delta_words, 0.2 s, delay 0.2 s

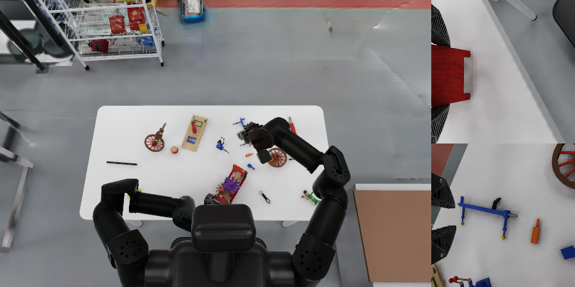R 125 1234 558, -9 87 48, -88 15 -44, 25. L 20 1309 244, 26 87 43, -86 0 52, 74. Camera 1346, -1 93 37, 100 1 0

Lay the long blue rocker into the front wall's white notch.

R right 3 down 22 away 28 tipaway 1 cw 8 tipleft 1 open 1 L right 0 tipaway 0 close 41
